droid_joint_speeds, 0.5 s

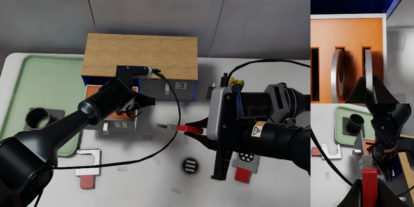R joints 27 62 -68 38 56 -74, 211 -71 386, 31 77 -56, 93 -12 35, 11. L joints -34 112 -81 17 47 -44, 392 86 135, 37 -1 -93, -2 -100 1, 5. Camera -17 -7 956, 44 1 -90, 3 -100 0

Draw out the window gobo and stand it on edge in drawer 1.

[0.00, 0.00, 0.00, 0.00, 0.00, 0.00, 1.00, 0.00, 0.03, 0.05, 0.02, -0.08, -0.03, 1.00]
